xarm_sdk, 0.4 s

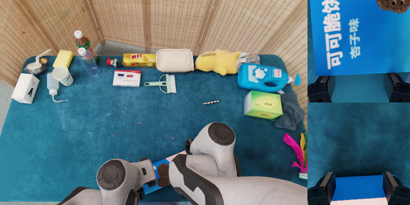R 329 -164 42, -12 4 -99, -90 -43 10, 52. L 230 49 43, -5 -12 -99, -90 -42 10, 52. Camera 249 -12 834, 38 3 -92, 8 -100 0
right.set_servo_cartesian([328.8, -164.2, 42.0, 174.5, 5.1, -64.8])
right.set_gripper_position(517)
left.set_servo_cartesian([230.0, 48.6, 43.0, 174.1, -5.1, -64.7])
left.set_gripper_position(522)

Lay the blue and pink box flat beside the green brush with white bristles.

right.set_servo_cartesian([346.4, -145.9, 61.4, 174.0, 4.9, -66.2])
left.set_servo_cartesian([259.2, 46.7, 60.6, 174.2, -4.7, -65.5])
